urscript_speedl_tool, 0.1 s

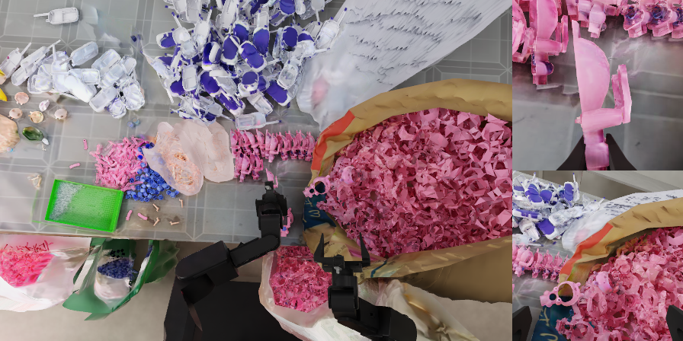R 235 1170 -32, 5 28 96, 96 -28 3, 99. L 56 1443 110, 6 79 61, 99 -11 4, 13. Camera 1509, 0 99 13, 100 0 0

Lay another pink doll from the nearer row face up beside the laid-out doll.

speedl(in_tool([0.000, 0.000, 0.000, 0.00, 0.00, 0.00]), a=5) # right
rq_move(3) # right
speedl(in_tool([-0.052, -0.018, -0.087, -0.47, -0.22, -0.52]), a=5) # left
rq_move(235) # left
